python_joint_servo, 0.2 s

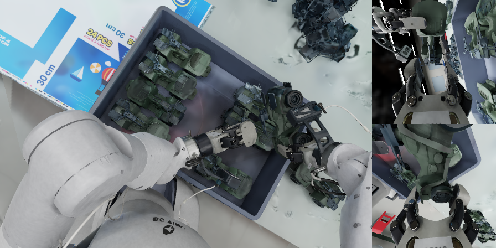R joints 76 -95 -102 -107 65 -43 36, 401 -252 243, 18 18 -97, 64 -77 -2, 79. L joints -41 -99 54 -123 79 56 -55, 393 -124 248, 64 -77 -7, 14 20 -97, 55. Camera 273 104 956, 11 -11 -99, 34 -93 14
right.servo_j([1.322, -1.657, -1.778, -1.863, 1.138, -0.759, 0.626])
right.gripper.move(0.079)
left.servo_j([-0.721, -1.727, 0.943, -2.143, 1.372, 0.969, -0.967])
left.gripper.move(0.055)

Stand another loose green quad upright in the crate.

right.servo_j([1.325, -1.628, -1.746, -1.849, 1.147, -0.720, 0.653])
right.gripper.move(0.039)
left.servo_j([-0.656, -1.680, 0.919, -2.116, 1.476, 0.904, -1.016])
left.gripper.move(0.056)
